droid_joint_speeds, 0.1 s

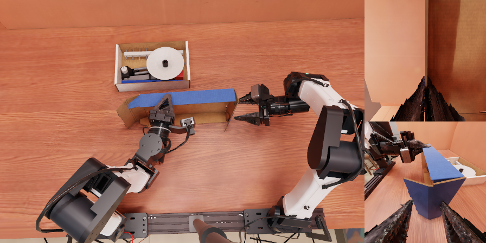R joints -10 115 72 -69 -71 -110, 330 -147 134, 6 94 -33, 100 -8 -4, 50. L joints -37 95 19 76 -24 91, 354 74 179, 98 -21 0, 0 0 -100, 2. Camera 38 30 885, 33 0 -95, -3 -100 -1

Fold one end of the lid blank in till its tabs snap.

[0.01, -0.28, -0.31, 0.46, 0.01, 0.70, 0.45, 0.01, 0.00, 0.00, 0.00, 0.03, 0.00, 1.00]
